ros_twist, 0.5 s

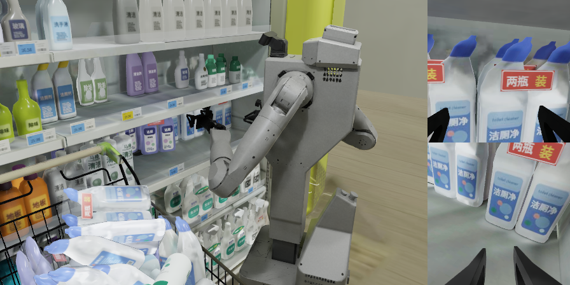R 328 -293 427, 98 1 -18, 5 -98 18, 27. L 542 -68 490, 85 -48 22, -50 -86 5, 87. Camera -272 1676 1031, 35 -87 -34, -93 -38 0

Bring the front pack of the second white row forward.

right_twist: {linear: {x: 0.000, y: 0.000, z: 0.000}, angular: {x: 0.00, y: 0.00, z: 0.00}}
right_gripper: {position: 0.027}
left_twist: {linear: {x: 0.021, y: -0.021, z: 0.006}, angular: {x: -0.04, y: -0.04, z: -0.02}}
left_gripper: {position: 0.088}
